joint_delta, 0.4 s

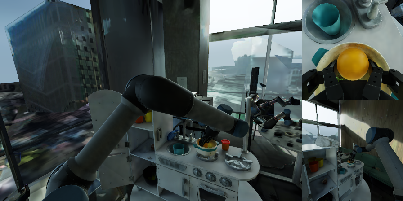R joints -205 -42 71 -114 -65 -101, 771 -96 66, 11 42 -90, 97 -26 0, 56. Camera -84 -367 585, 77 60 -24, 60 -80 -7

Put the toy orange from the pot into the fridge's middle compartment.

R487438460607498486460
